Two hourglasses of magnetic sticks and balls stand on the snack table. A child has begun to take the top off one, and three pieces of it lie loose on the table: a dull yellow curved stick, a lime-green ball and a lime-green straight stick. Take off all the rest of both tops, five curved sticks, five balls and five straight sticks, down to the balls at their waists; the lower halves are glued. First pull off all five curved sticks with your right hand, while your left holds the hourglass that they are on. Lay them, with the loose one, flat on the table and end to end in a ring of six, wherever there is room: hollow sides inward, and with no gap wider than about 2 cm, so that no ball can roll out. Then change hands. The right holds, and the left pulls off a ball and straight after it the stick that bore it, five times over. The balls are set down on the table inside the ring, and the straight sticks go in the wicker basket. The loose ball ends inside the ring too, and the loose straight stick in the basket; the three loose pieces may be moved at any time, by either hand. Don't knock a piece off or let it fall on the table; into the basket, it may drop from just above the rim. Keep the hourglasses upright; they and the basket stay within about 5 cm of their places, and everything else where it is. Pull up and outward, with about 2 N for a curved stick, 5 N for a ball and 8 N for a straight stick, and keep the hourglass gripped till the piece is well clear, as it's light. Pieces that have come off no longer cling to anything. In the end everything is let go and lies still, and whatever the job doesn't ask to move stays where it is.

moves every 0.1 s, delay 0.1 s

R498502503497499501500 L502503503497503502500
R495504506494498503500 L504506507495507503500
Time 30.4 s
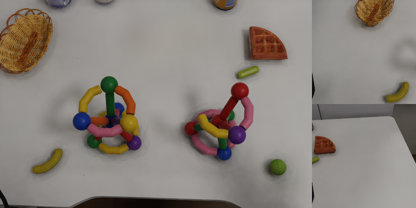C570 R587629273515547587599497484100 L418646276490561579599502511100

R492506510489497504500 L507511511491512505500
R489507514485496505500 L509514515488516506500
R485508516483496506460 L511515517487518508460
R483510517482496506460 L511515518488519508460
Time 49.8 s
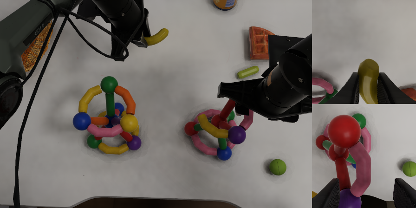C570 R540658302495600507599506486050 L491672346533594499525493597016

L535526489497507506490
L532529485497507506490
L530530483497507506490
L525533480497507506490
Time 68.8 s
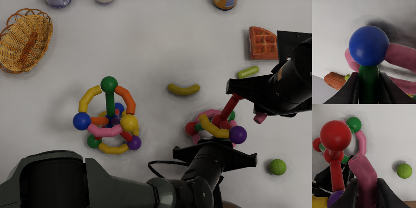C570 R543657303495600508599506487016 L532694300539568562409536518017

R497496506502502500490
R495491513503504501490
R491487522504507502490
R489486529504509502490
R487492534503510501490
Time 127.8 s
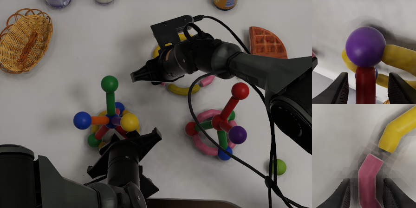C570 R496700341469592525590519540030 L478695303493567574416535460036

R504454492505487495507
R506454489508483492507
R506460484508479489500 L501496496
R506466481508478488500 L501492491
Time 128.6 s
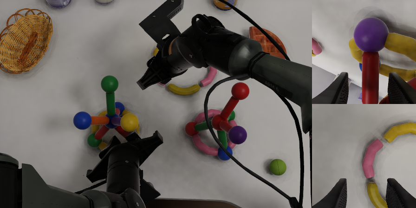C570 R499678334476593527571498570036 L479689300494566575416537461036

R508484476507478486500 L497481474498498499500
R508486476506478486500 L495482474498497497500
R508488476506479486500 L490483474497496494500
R509490475506479485500 L486485474496495493500
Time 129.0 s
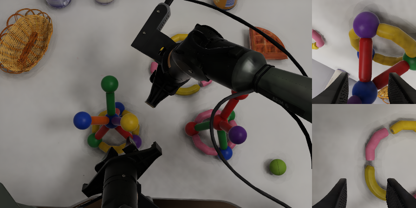C570 R501674327482594529552484584036 L478683292494567574417538459036

R509492475506479485500 L480487475494493492528
R509493476505479485500 L478488476494492491528
R510495477505479485500 L477490478493491490515
R510496477505479484500 L476491479492490489500
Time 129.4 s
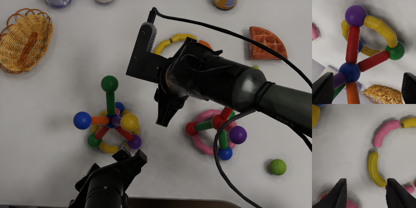C570 R502673320490595531528473592036 L473677285496571570424544451063

R510497477505479484500 L478492481491489488500
R510498477505480484500 L479493482491489488500
R511499478505480484500 L483494484491488488500
R511500478505480484500 L485495486491488489500
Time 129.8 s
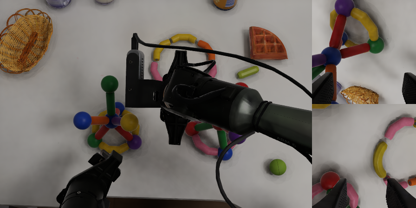C570 R504673313497594534502467594036 L467673280499578563437548439064

R511501479505480484500 L487494488490488489500
R511501480505480484500 L489494489490489489500
R512501481505480484500 L491494491490489489500
R513501481506480484500 L493493493490489490500
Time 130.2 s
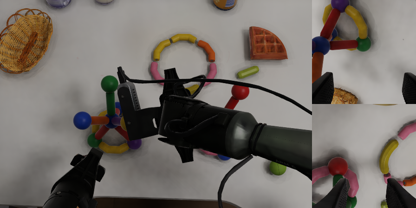C570 R506675306504593538475464590036 L463670276502583555452549428064

R513501482506481484500 L495492495491488490500
R513501483506481484500 L498490496491488490500
R513501484506481484500 L502487498491488489500
R514502485506481484500 L504485499490488489500
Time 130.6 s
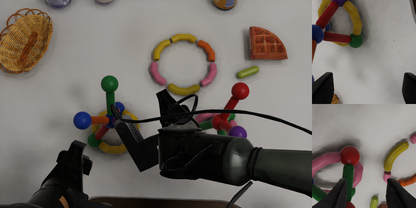C570 R509677300509590544451466580036 L461667275504588547467546418064

R515502486506481484500 L505485500490488489500
R515501487506481484500 L506484501491488489500
R515500488506480484500 L506484503491488488500
R515500489507480484500 L506483504491488488500
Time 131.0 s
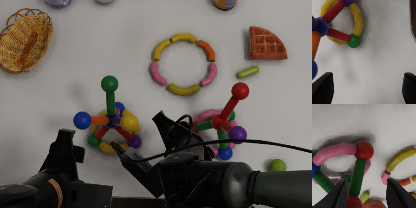C570 R512679294513586550430472566036 L461662276508592540485540410064

R516500491507481484500 L507483505491488488500
R516499492507481484500 L508483505491489488500
R516498493507481484500 L508484506491489488500
R516498493508481484500 L508485506491489488500
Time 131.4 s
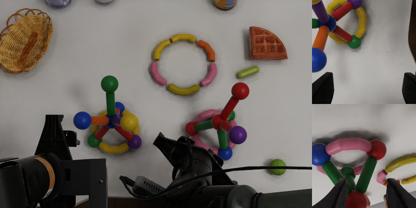C570 R516681290515581557413482547036 L462657278513594532502532405064

R517498495508481484500 L509485506491489488500
R517497496508481484500 L509486506491488487500
R517496497508481484500 L510486506492489487500
R517496498508481484500 L510487506492489487500
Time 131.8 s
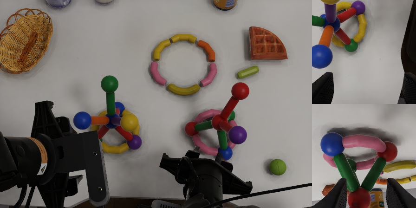C570 R521682287514575564404495526036 L463653280519595525518521404064

R512495500506487489500 L509490504495493490500
R511494501506488490500 L510491505495494490500
R510494501506488491500 L510491505496494490500
R511494501507488490500 L510490506496493490500
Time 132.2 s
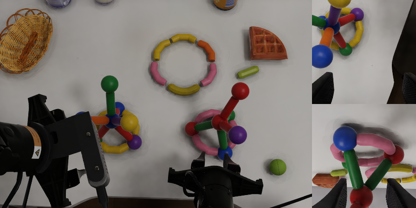C570 R525683286512571569401506510036 L464651281525595520529512405064

R511494501507488490500 L511490506496494490500
R511493502507489490500 L511490507496494489500
R511493502507489490500 L511490508496494489500
R509493503506491492500 L511492507497495491500
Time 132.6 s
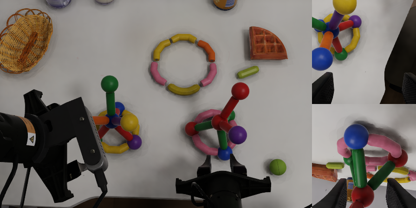C570 R528683285509568573401516497036 L465649282532594516537504407064

R506493503505494495500 L510494506499497494500
R503493504504497497500 L508496505500498496500
R502493503504498498500 L507497505501499497500
R502493503503499499500 L507497505501499497500
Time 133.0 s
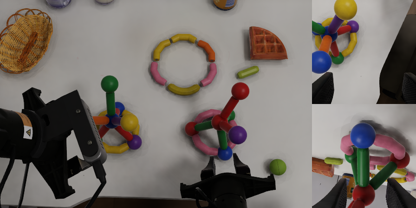C570 R529683285507566575402520492036 L466647283535592515540500408064

R502493503503499499500 L507497504
R502495503503500499500 L506498504
R502497502 L504499503
R501498501 L502500502
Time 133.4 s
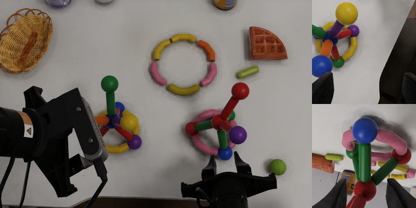C570 R529681286507564576403521492036 L467647284537592516540500408064

hold
hold
hold
R500502502 L508501502499498501500
R500504504 L516502503498496501500
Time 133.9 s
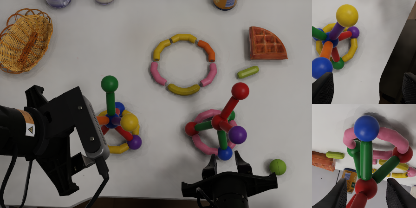C570 R529681286508563577403522492036 L468647284537591516541499409064

R500506507 L528502505497494501500
R501509508 L535503507497492502500
R501513510498500500500 L538502509497491502500
R501516511 L539502511498490501500
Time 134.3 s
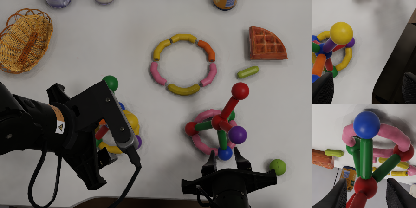C570 R529681288507562578403522491036 L477648286535593514546496411064

R500517513498499501500 L539501513498490500500
R500518513 L539502514498490500500
R500517513 L539503515497490501500
R501517513 L538504516497490501500
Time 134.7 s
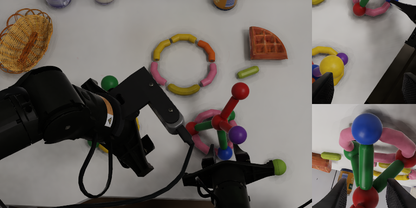C570 R530685292506562578403522490036 L491649290533593515556493417064

R501516512 L537504518497490501500
R501515511 L535505518497490502500
R502514509 L535506517498490502500
R502514508 L534506515498490503500
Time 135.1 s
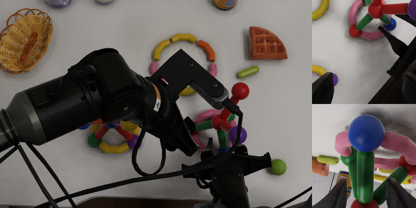C570 R530689297505562578403521489036 L505650296531594515565490425064

R502513506 L535506509498490504500
R502512505 L536505504498490504500
R502510504 L535503494500491504500
R502509503 L531501488501493504500
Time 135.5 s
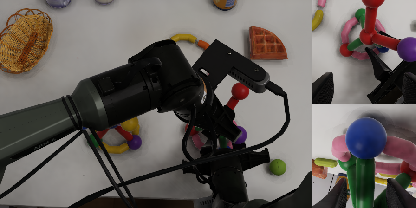C570 R530691299505562578403521489036 L519653299528595516573490433064

R502508502 L520500488501495504500
R502507501 L515500487502496503500
R502507500 L511501488502497503500
R502506499 L511501487503497502500
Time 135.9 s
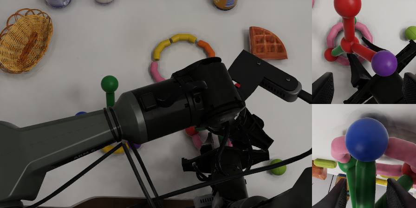C570 R530691300505562578403521489036 L528653295525595518577492437064

R502506499 L509501488502498502500
R502506499 L504500492502498502500
R502505499498501500471 L501503496
R501503499499501500471 L499505499
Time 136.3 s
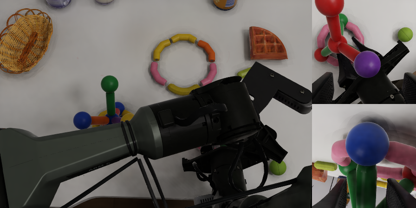C570 R530692300505563577403521489030 L531654292524595520578493438064

R500501500500500500484 L500506500
R500501500500500500491 L501507499
R500501500500500500491 L502507499
R500501500500500500491 L502506499
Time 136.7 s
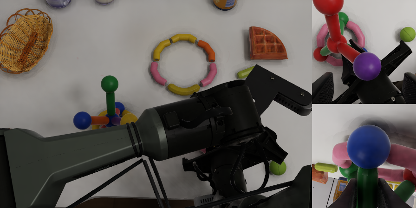C570 R530693300506564577403521490017 L532657292523595520579494439064

L501504499
L499502499
L498501499
L498500498
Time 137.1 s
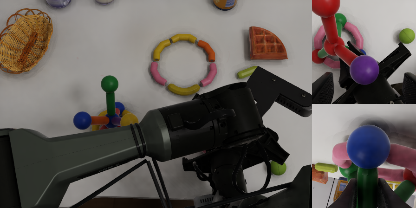C570 R530693300506564577403521490017 L533658292523595520579494439064

L498500498
L498500499
L498500499
hold
hold
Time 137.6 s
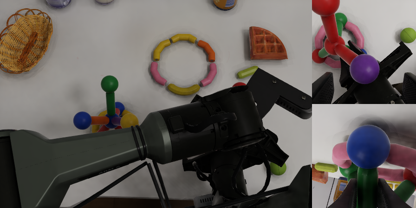C570 R530693300505563577403520490017 L532658292522595521579495439064

hold
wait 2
L501506502
L501513503
L503519505
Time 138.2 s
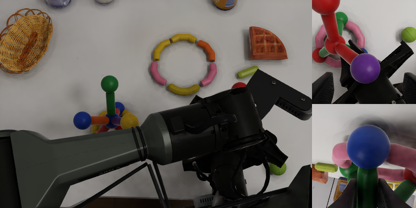C570 R530693300505563577403520490017 L532659292522595521579495439064

L504523507
L504520507
L503516506
L502511505
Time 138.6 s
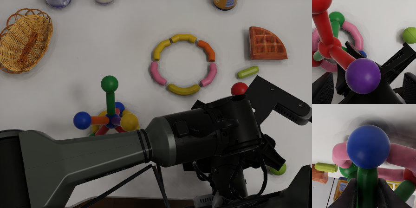C570 R530693300505563577403520490017 L533664292523595521578495438064

L501508505
L500506505
L499506505
L499505505
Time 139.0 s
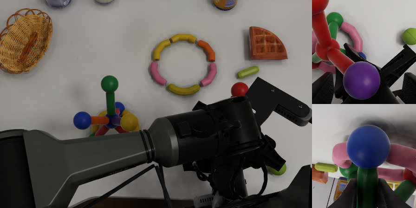C570 R530693300505563577403520490017 L534665292523595521578495438064

L499505504
L499505504500499501460
L500504503500499500460
L500503502500500500472
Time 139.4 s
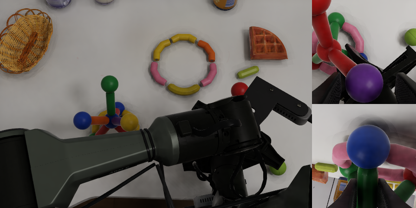C570 R530693300505563577403520490017 L534666293523595521578495438041

L500501501500500500489
L500501501500500500489
L500501501500500500489
L501499500
L501498498
L502496497
L502495497
L503491495
L503487493
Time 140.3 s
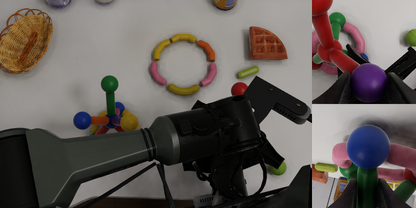C570 R530693300505563577403520490017 L534667293522595521579495439033

L505476489
L506467484
L507469484
L506476487
